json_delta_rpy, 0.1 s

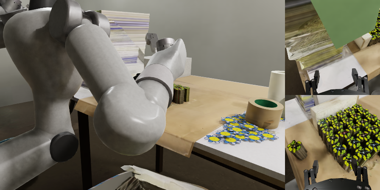R 341 -105 125, 40 78 -49, 88 -47 -3, 71. L 255 427 282, 74 -33 -58, -38 -93 4, 71. Camera -313 -764 319, 67 69 -26, 72 -70 1

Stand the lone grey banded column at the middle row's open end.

{"right": {"position": {"x": -5.4, "y": 18.1, "z": -2.9}, "rotation": {"roll": -2.5, "pitch": 1.2, "yaw": 2.3}}}
